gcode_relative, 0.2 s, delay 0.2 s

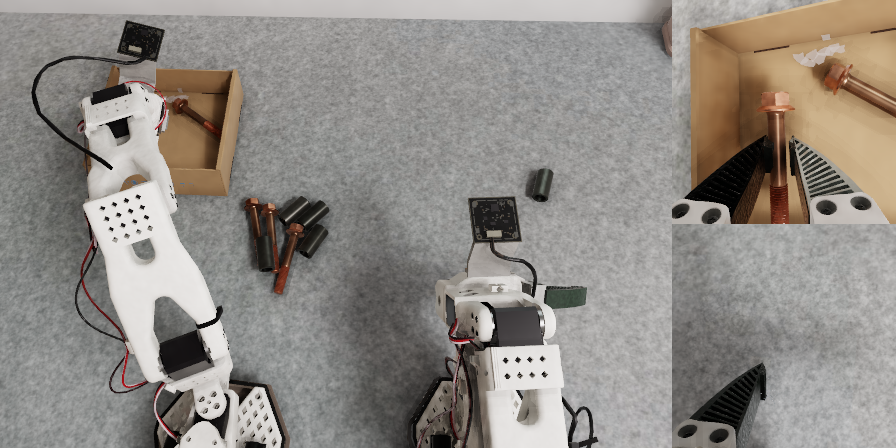R 119 -118 45, 48 3 -88, 2 -100 -2, 111. L 326 236 36, 50 20 -84, -7 -96 -27, 10. Camera -64 5 566, 44 2 -90, 1 -100 -2

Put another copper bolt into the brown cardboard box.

T2 G91 G1 X-0.1 Y1.7 Z-0.4 A0.3 B-0.5 C0.2 S21.2
